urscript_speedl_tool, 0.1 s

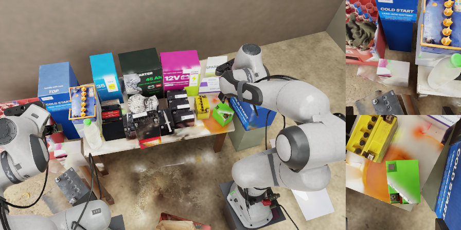R 267 1087 774, -4 99 9, 85 -1 53, 88. L -485 928 500, -14 88 46, 96 0 29, 88. Camera 1669, 0 85 53, 100 0 0

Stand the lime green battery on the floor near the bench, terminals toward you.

speedl(in_tool([0.010, 0.005, 0.048, 0.02, -0.12, -0.09]), a=5) # right
rq_move(0) # right
speedl(in_tool([0.000, 0.000, 0.000, 0.00, 0.00, 0.00]), a=5) # left
rq_move(0) # left
